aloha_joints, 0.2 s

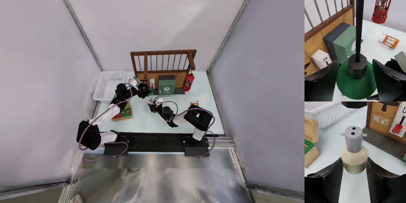R joints 56 101 30 70 15 0, 283 40 140, 76 66 -1, 66 -76 0, 39. L joints -24 71 46 24 35 0, 321 62 296, 53 -85 0, -85 -53 1, 64. Camera -180 7 961, 50 2 -86, 1 -100 -2
[-0.420, 1.238, 0.800, 0.424, 0.604, 0.000, 0.76, 0.986, 1.758, 0.519, 1.228, 0.267, 0.004, 0.47]

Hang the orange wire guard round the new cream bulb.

[-0.422, 1.240, 0.800, 0.436, 0.604, -0.002, 0.77, 0.986, 1.758, 0.519, 1.228, 0.267, 0.004, 0.00]
